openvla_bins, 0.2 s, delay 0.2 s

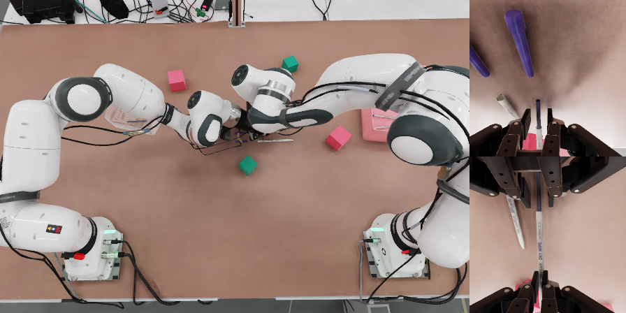R 212 -131 1073, 57 28 77, -3 -93 36, 9. L 127 -106 1133, 73 22 64, -3 -93 36, 26. Camera 1040, -1 -36 -93

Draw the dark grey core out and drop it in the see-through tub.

128 128 128 128 128 128 0 128 128 128 128 128 128 74
